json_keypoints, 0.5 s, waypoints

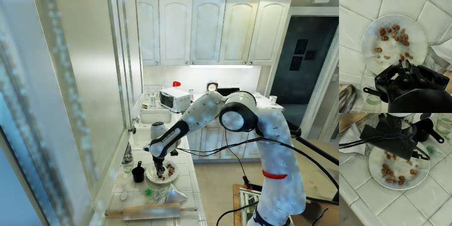R 569 -142 32, -1 6 -100, -66 75 5, 20. Camera 286 568 792, 27 -87 -41, -96 -29 0
{"arm": {"points": [570.3, -148.9, 151.7, 582.1, -156.8, 30.8, 555.4, -126.5, 33.0]}}

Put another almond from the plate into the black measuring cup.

{"arm": {"points": [565.4, -148.2, 136.9, 579.7, -158.2, 16.4, 552.4, -127.6, 17.7]}}
